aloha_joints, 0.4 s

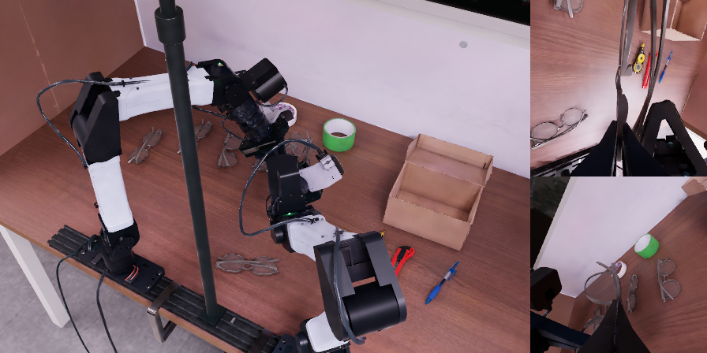R joints 47 69 31 23 33 60, 310 -41 230, 95 24 -23, -3 -64 -77, 0. L joints -31 92 83 -55 24 -48, 294 0 223, 13 -55 -83, 16 -81 56, 4. Camera -430 -374 1021, 60 35 -72, 50 -87 0
[-0.538, 1.614, 1.448, -0.966, 0.411, -0.829, 0.04, 0.825, 1.202, 0.536, 0.395, 0.579, 1.055, 0.00]

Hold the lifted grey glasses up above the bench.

[-0.513, 1.642, 1.488, -0.975, 0.308, -0.960, 0.00, 0.846, 1.210, 0.524, 0.441, 0.651, 1.065, 0.26]
